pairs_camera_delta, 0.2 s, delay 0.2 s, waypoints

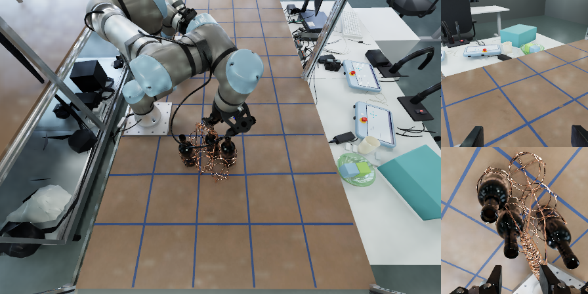R -16 -89 665, -22 23 95, -81 49 -31, 43. L -64 -543 999, 79 60 14, -50 76 -42, 88. Camera 896, -1 -49 -87

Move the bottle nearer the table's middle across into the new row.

R: position x=-80 y=+5 z=+9 rotation rx=-4.1 ry=+21.7 rz=+34.7 grip=-1 | L: position x=+0 y=+0 z=-1 rotation rx=+0.0 ry=-0.1 rz=+0.1
